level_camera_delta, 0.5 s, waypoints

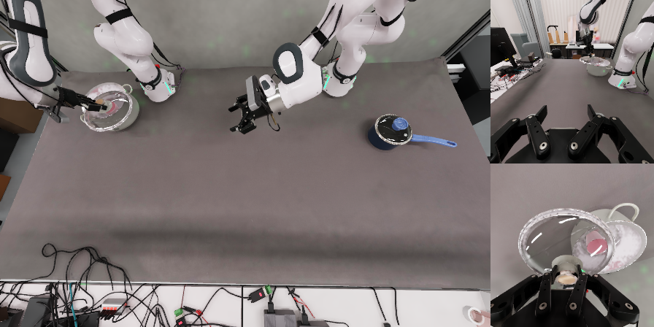R -708 711 563, 29 88 38, -82 2 58, 48. L -88 638 416, -86 50 -8, -9 0 100, 88. Camera 935, -4 94 35, 100 4 0

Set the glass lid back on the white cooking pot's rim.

R415509603500500503459 L500500500500500500499
